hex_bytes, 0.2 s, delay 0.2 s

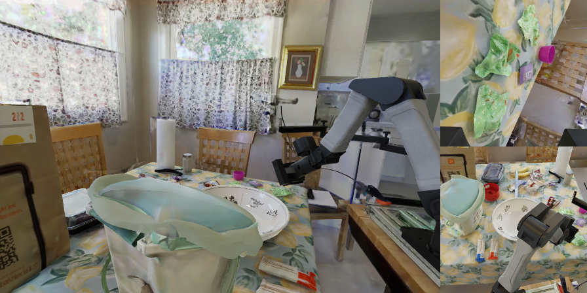R 304 311 856, -36 62 70, -27 -79 55, 35. Camera 405, 1 22 98, 100 -5 0

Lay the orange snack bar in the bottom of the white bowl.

80080A8007F77FF802857
